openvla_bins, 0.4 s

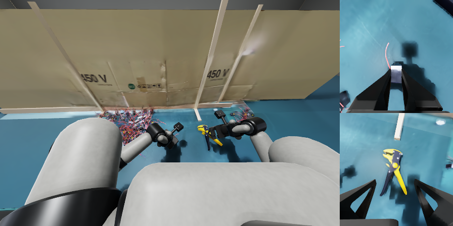R 280 113 613, -15 26 95, 96 -20 20, 90. L 21 178 631, 34 40 85, 65 55 -52, 21. Base. Camera 616, 0 -70 -71

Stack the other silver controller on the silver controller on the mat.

128 128 128 128 128 128 255 128 129 129 128 127 128 36 128 128 128
